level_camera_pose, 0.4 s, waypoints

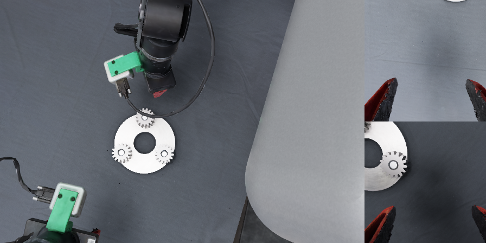R -60 666 234, -19 98 -6, -30 0 95, 70. L -181 612 -61, 3 98 19, 98 1 -22, 69. Camera 779, 0 98 21, 100 0 0
R485667308481598494470500595070 L455653235503598519598501478069

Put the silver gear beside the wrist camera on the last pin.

R485666309482598495470500595070 L455653235503598519598501478070
